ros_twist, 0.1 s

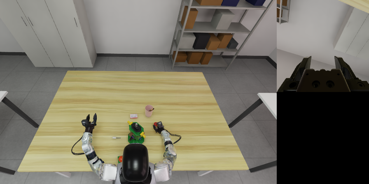R 420 -181 24, 81 32 -50, -36 93 1, 47. L 369 318 263, 100 1 9, 2 94 -33, 49. Camera -130 5 1116, 65 -2 -76, 0 -100 3

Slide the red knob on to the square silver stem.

right_twist: {linear: {x: 0.014, y: 0.002, z: -0.011}, angular: {x: 0.00, y: 0.00, z: 0.00}}
right_gripper: {position: 0.046}
left_twist: {linear: {x: 0.000, y: 0.000, z: 0.000}, angular: {x: 0.00, y: 0.00, z: 0.00}}
left_gripper: {position: 0.049}
